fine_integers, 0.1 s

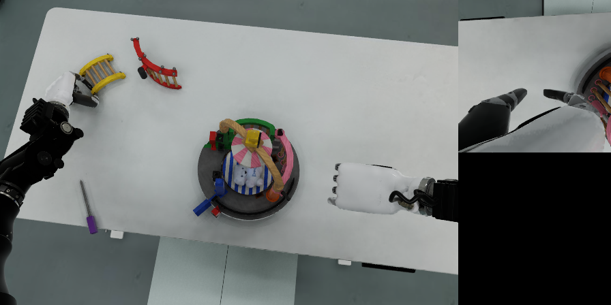R 304 -215 109, -7 -9 -99, 8 99 -9, 21, tips -25 137 200, -32 175 214, -39 127 163, -60 130 156, -82 134 150. L 561 391 -29, 43 -50 -75, 76 65 0, 11, tips 28 119 189, 30 168 199, 37 127 148, 58 132 142, 80 136 135. Camera 184 -1 773, 29 4 -96, 9 -100 -1
30447,-21524,10878,-1253,-30692,1408,2069,-2523,13669,19990,-3239,17519,21421,-3900,12739,16316,-6031,13028,15610,-8159,13385,15037,56148,39135,-2890,10219,22311,-3876,1082,2844,11937,18869,3043,16789,19862,3693,12700,14822,5838,13203,14154,7955,13603,13493

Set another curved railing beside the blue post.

30449,-21525,10889,-1262,-30685,1387,2500,-2520,13709,19968,-3242,17444,21417,-3894,12739,16302,-6031,13028,15610,-8158,13384,15032,56341,39061,-2789,10218,22318,-3853,0,2844,11937,18869,3043,16789,19862,3688,12700,14811,5838,13203,14153,7955,13603,13492
